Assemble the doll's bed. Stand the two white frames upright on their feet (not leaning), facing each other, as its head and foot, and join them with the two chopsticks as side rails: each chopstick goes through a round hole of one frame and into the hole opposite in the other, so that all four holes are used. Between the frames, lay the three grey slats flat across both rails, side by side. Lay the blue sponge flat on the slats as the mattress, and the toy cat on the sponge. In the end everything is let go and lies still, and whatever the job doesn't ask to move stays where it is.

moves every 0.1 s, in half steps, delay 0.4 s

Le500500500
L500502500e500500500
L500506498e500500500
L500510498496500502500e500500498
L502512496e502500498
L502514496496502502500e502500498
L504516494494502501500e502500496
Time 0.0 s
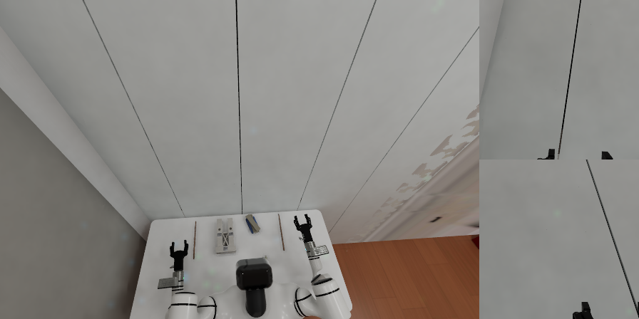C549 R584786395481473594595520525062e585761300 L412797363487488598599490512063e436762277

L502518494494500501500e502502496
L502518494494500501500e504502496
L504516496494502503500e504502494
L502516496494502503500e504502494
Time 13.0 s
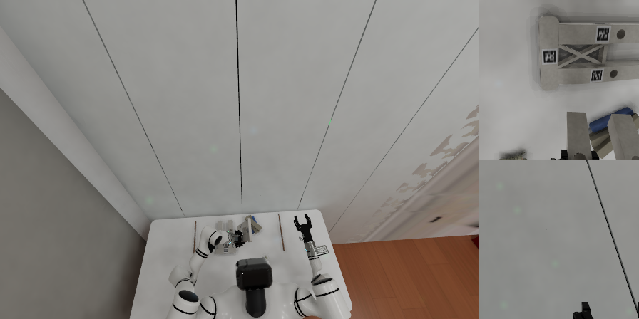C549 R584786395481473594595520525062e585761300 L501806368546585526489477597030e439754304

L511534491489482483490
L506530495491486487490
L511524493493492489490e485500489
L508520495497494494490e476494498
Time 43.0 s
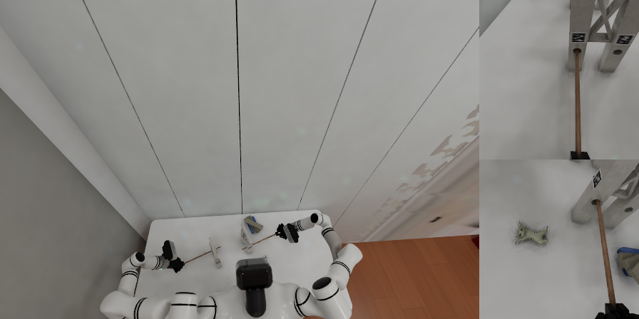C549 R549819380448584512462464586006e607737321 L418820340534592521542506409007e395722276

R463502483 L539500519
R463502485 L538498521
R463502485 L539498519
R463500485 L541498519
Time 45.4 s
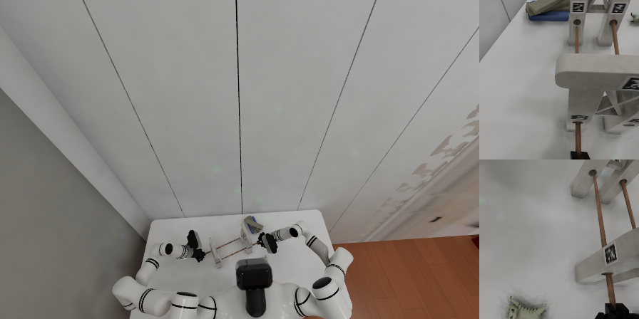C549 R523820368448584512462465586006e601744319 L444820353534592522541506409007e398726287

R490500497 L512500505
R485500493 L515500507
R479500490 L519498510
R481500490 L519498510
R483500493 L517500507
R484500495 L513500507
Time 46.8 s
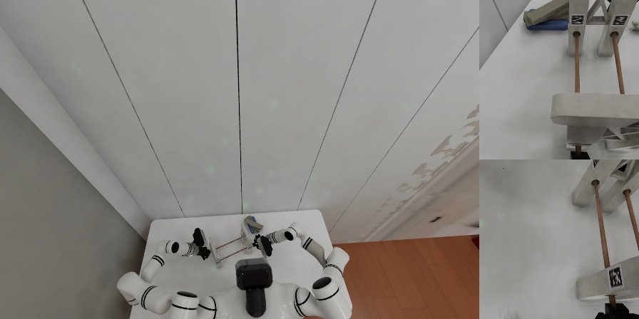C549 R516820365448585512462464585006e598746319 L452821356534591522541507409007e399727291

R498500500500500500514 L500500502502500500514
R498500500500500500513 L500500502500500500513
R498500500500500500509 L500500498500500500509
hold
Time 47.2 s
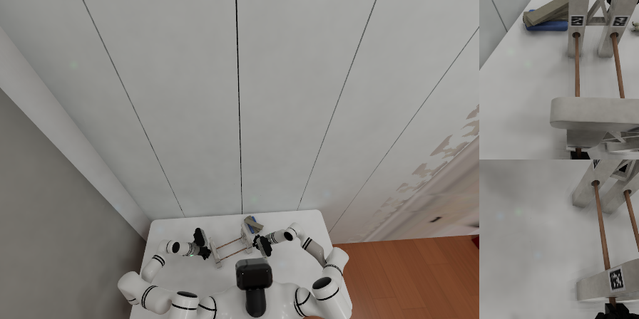C549 R516820365448585512462464585006e598746319 L452821356534591522540507409007e400728291

hold
hold
hold
R514488501 L494496498
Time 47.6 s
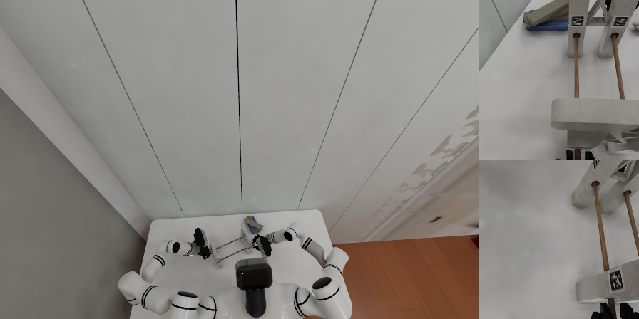C549 R515820365448585512462464585018e598746319 L452820356534591523540508409018e400728291

R526476502 L490490495
R541466512496510498500 L486484495
R551464518493518493500 L485480493
R548468526491526491500 L483478491
R541472532489530491500 L481478490
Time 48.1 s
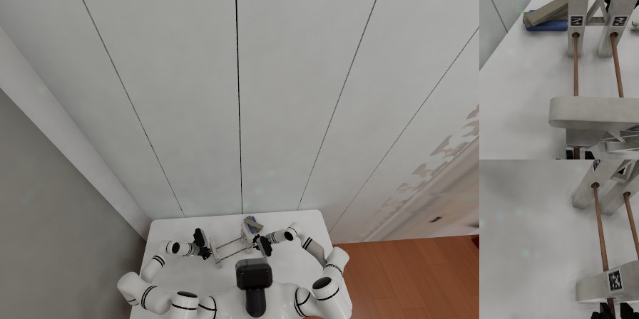C549 R517818365448584512462464585018e599745320 L451820356534591523540508409018e399727290

R535478535487532489500 L479480490500500500540
R533482537487534489500 L477480488500500500540
R527484534489532489500 L477480486500500500531
R525486534487532489500 L477478488500500500512
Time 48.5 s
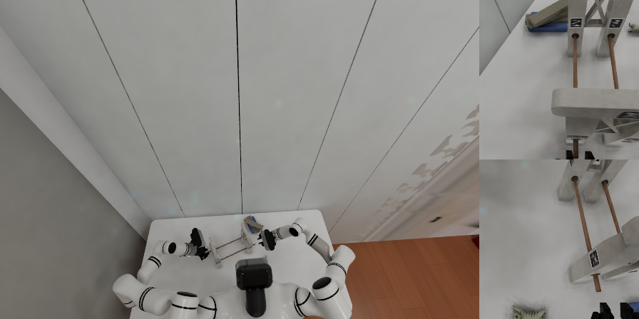C549 R526812370454588514477473594018e602741322 L448816354534591523540508409018e397724288

R523488536487532489526 L477478488
R521488536487532489526 L477480488
R517490534487532491517 L477480486
R515492533489532491500 L479480488
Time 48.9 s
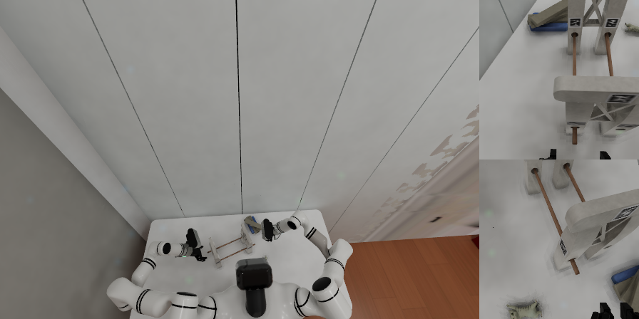C549 R532809376465593515501484599018e598737328 L444811352534591523540508409061e395721285

R508496521493518493500 L487488493
R503498516494514498500 L489490493
R505502516492518497500 L491488493
R505502516492518497500 L489488493
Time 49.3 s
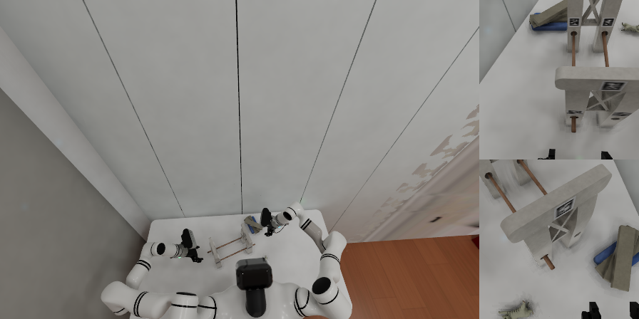C549 R536808384476596513525493597043e593733334 L439807350534591523540508409062e394718282

R501500514496512498500 L493492493
R501500512496510500500 L492494495
R501504510496510500500 L494492496
R499504510496510500500 L494492498
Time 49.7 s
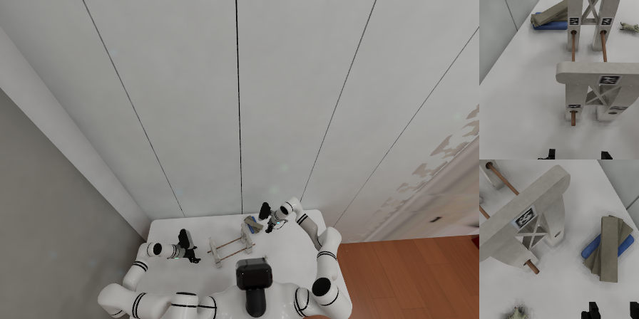C549 R538808387480597511536497593043e588730337 L437805348534591523540508409062e393716280

R497504512496510500500 L494494498
R497502510498508500500 L496496498
R496500504 L498498498
hold
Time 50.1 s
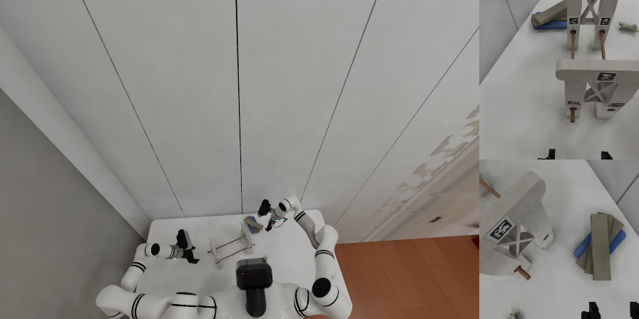C549 R538809389482598510543499590043e585729339 L436804348534591523541508409062e392715279

hold
hold
R494510503502498504500
R485522507503498508500
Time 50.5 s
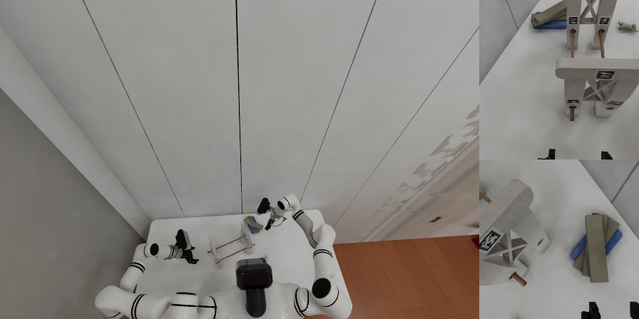C549 R538809391482598509546500589043e583729339 L435804347534591523540508409062e392714278

R479536508505500512500
R475544510507498515500
R477544510505498512500
R479538508503500510500
R479528506503500510500
R486524503501498508500
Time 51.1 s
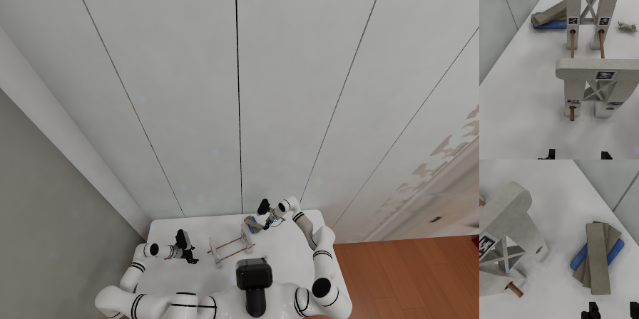C549 R534815393474596514544499590043e583732338 L435804347534591523540508409062e392714278

R490520501
R490516501500500502500
R486512503502500504500
R490510501
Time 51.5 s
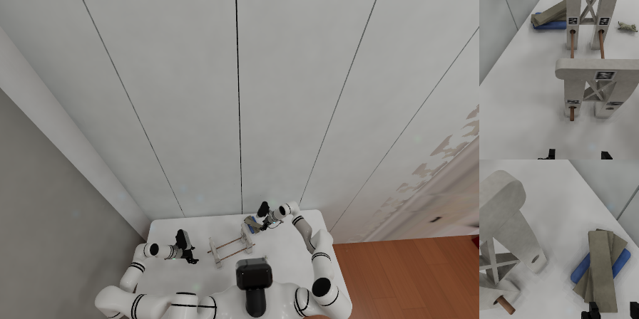C549 R531822395468594516543499590043e581736336 L435804347534591523540508409062e392714278

R494510499
R494512499
R492510501
R492504499500500502460
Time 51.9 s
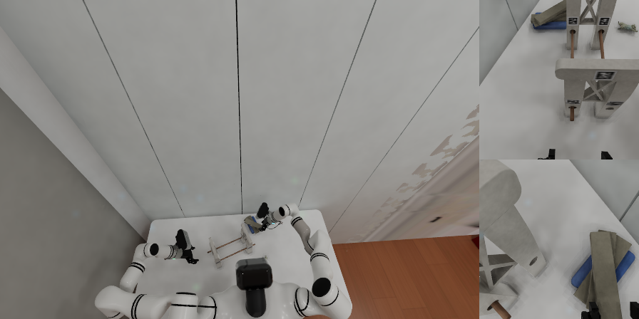C549 R529824396467593516543500590043e579737336 L435804347534591523540508409062e392714278

R496500500500500502460
R498498500500500500470
R498498500500500500472
R500500500500498500472
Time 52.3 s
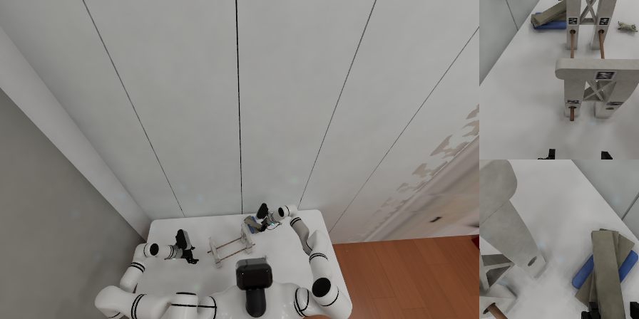C549 R528827396467593516543500590031e578737336 L435804347534591523540508409062e392714278

R500500500500498500472
hold
hold
hold
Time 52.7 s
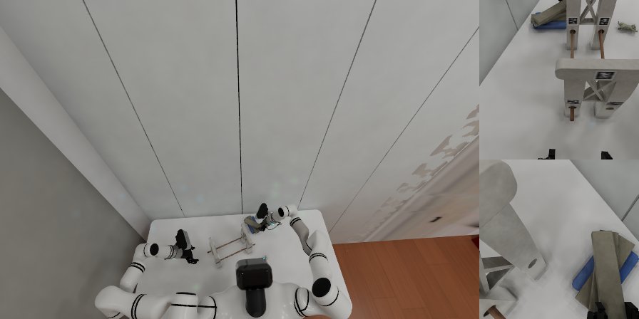C549 R528826396467593516543500590029e578737336 L435804347534591523540508409062e392714278

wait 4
R498482498
R496464498500502500490
R494436496502508500490
R495420490500512498490
R487404485500512498490
R481396482500516498490
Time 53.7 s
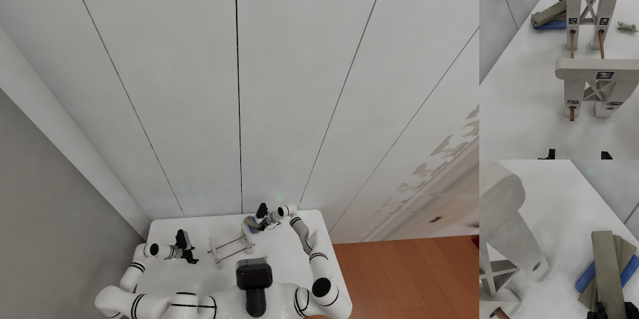C549 R526822395465592516543501590029e579736336 L435804347534591523540508409062e392714278

R468392479502518500490
R464396475502518498490
R458412470500518498490e466478519
R453422468502518498490e456482518
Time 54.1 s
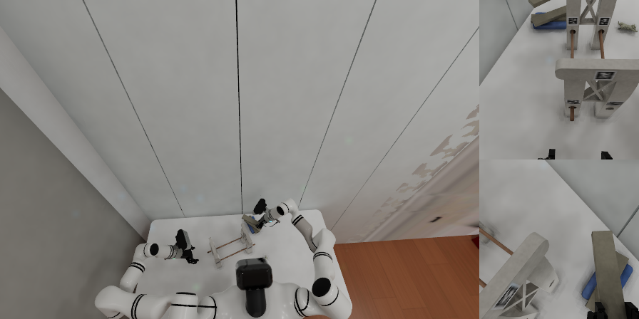C549 R522803391467593518554503584029e583733337 L435804347534591523540508409062e392714278

R447448459500516498490
R445462457500512500490
R468482475500506500490
R468494473500506498490
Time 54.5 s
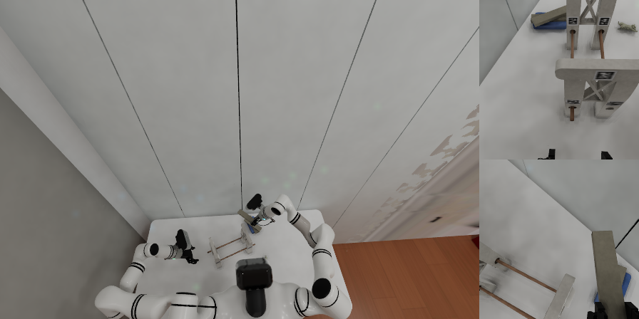C549 R513784385471593523567503574029e579728341 L435804347534591523540508409062e392714278

R461500463498514498490
R446508451500512500490
R450518454500512498490
R456530454500512498490
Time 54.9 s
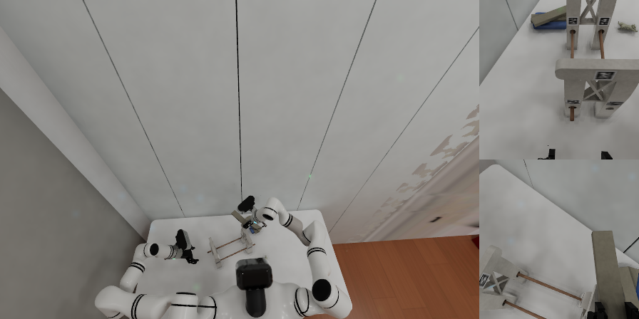C549 R506780379473593524573503568029e571726342 L435804347534591523540508409062e392714278

R458538456500512500490
R466546457498510498490
R467550459500510498490
R469552459500512500490
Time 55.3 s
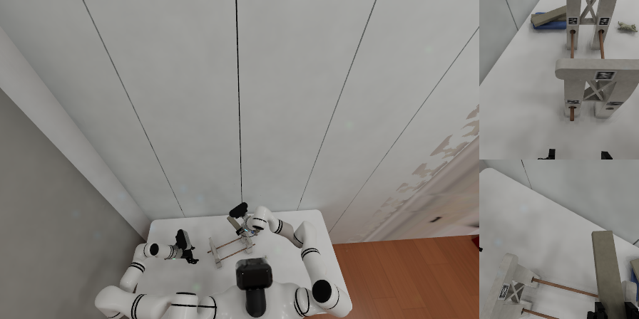C549 R495783369476593526580503560029e562729340 L435804347534591523540508409062e392714278

R471554459500512500490e479514486
R475556460500512500490e481506490
R475554462502508500490
R473552460504508498490
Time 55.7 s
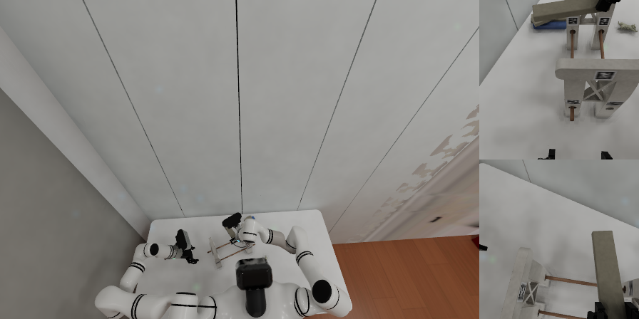C549 R489793360479594528585503553029e555733337 L435804347534591523540508409062e392714278

R475548460504510498490
R482530470e478490498
R484524481502502500490e483480507
R487524491504504498490
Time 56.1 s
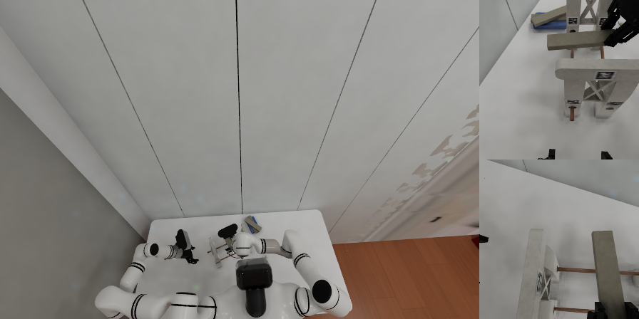C549 R485804353483594531589502545029e550736334 L435804347534591523540508409062e392714278

R487524487
R487518485502502500490e484486501
R490516495e487478509
R492512503
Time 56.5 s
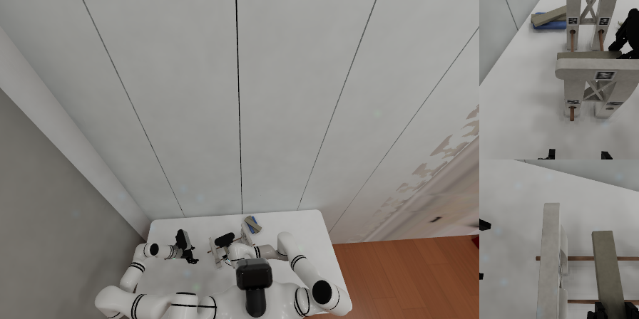C549 R482811348485593533591500541029e545736332 L435804347534591523540508409062e392714278

R496512506
R496514500
R496512498502502500490e489476509
R498512502e489470513
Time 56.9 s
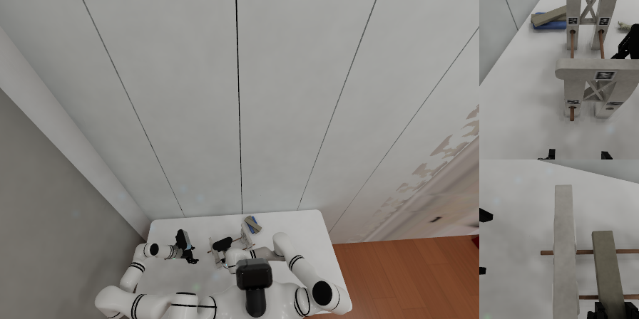C549 R479814346486593534592500540029e542734331 L435804347534591523540508409062e392714278

R497508508
R499506508
hold
Re498488506
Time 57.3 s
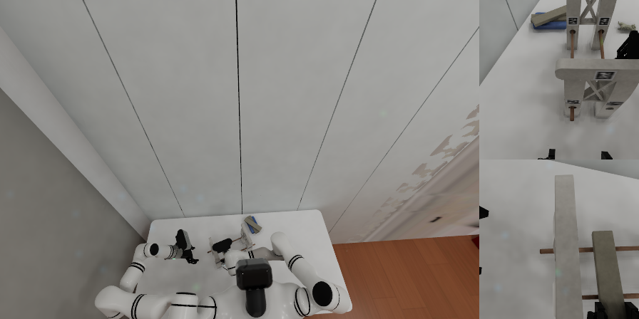C549 R479817345486593534592500539029e541732331 L435804347534591523540508409062e392714278

Re498488506
R500498504
hold
hold
